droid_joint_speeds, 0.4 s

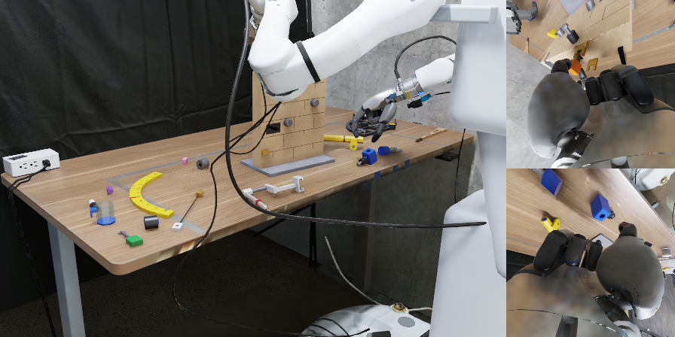R joints -92 -66 -9 -149 -34 -35 18, 344 -139 90, 1 8 -100, -100 8 -1, 51, tips -85 -134 225, -83 -196 226, -38 -138 130, -17 -140 127, 0 -149 119. L joints 21 47 28 -129 10 39 -50, 520 43 323, -20 -45 -87, 98 -8 -19, 19, tips -53 156 217, -55 186 219, -22 149 125, -2 151 121, 15 158 110. Camera -520 1135 496, 69 -64 -32, -68 -73 0

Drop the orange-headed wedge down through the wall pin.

[0.00, 0.00, 0.00, 0.00, 0.00, 0.00, 0.00, 0.48, 0.000, 0.000, 0.000, 0.000, 0.000, 0.000, 0.000, 0.000, 0.000, 0.000, 0.000, 0.000, 0.000, 0.000, 0.000, 0.04, 0.01, -0.01, 0.01, 0.00, -0.03, 0.03, 1.00, 0.000, 0.000, 0.000, 0.000, 0.000, 0.000, 0.000, 0.000, 0.000, 0.000, 0.000, 0.000, 0.000, 0.000, 0.000]
